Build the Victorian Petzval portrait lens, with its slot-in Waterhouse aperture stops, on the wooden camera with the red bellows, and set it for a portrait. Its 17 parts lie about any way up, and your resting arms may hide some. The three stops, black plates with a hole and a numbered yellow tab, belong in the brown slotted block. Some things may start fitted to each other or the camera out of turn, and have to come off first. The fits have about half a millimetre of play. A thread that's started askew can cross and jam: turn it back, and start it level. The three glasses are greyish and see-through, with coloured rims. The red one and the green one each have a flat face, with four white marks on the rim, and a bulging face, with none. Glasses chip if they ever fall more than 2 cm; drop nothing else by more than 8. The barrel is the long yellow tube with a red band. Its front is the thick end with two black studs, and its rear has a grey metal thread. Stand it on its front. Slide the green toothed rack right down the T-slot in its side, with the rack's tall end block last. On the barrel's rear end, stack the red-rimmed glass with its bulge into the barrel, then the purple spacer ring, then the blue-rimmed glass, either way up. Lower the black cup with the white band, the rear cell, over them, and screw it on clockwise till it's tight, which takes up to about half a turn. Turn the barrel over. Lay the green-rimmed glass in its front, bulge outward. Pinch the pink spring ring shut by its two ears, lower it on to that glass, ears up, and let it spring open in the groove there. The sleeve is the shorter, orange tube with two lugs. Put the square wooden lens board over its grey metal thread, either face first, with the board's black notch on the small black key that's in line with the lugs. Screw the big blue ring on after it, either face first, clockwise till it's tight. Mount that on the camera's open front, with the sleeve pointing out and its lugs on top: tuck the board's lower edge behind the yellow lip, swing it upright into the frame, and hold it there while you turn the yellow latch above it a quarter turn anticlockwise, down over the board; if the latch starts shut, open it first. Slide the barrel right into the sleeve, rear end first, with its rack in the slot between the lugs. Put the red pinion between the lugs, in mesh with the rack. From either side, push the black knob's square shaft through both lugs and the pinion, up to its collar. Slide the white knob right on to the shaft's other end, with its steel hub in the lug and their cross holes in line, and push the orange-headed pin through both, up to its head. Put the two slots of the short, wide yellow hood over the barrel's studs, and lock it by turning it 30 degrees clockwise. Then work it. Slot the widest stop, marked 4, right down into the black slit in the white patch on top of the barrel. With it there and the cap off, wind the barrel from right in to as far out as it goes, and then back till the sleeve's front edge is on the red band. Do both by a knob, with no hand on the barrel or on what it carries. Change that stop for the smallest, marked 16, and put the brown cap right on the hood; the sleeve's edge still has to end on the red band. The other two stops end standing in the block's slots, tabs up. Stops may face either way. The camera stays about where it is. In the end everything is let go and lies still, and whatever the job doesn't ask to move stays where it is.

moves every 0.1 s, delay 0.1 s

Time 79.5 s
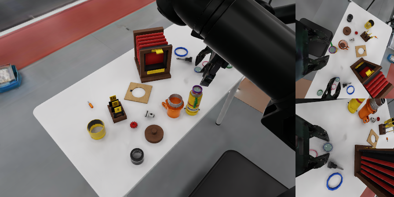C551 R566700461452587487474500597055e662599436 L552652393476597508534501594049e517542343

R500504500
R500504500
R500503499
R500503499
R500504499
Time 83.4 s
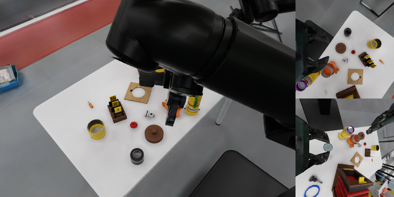C551 R562671426457587476451500587040e667589440 L518671361490599503514498599058e499540311

R493480466499493501490 L470512476499496498500
R494481467499493501490 L470512476499495499505
R493480469500493501490 L472513476499495498500e499497491
R493479469500493501490 L472513477500496498500e501496495
R494482474500494501490 L470512476499496499500
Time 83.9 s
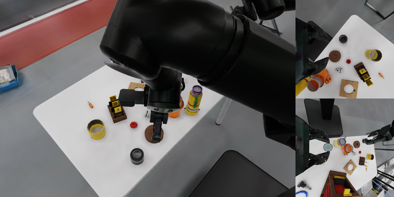C551 R560662410461587470441501581040e663590440 L505678349495600502507499600065e498538305

R495486480501496501490 L474511478499495498500
R496489484500497501490 L478509482500496498500
R496490487500497501490 L482508485500497499500e502498507
R497494493 L489505491e504494515
R498497496 L489503492499499500500
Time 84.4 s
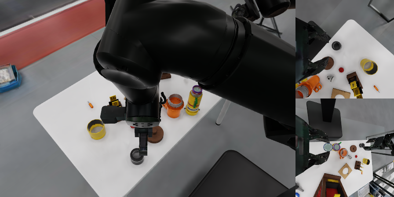C551 R559656402462587468436501577040e658591441 L495683340498600501501499600065e498539303

R499499499 L491504493
L490504493500498499500e501500506
L494503494e503498510
L492503494
L494503494
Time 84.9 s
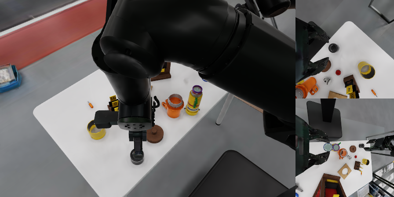C551 R558656401462587468436500577040e657591441 L491684337499600501499499600065e499538306

L494503494499499500500
L494503495e502500507
L496502497e502499507
L498500498
hold
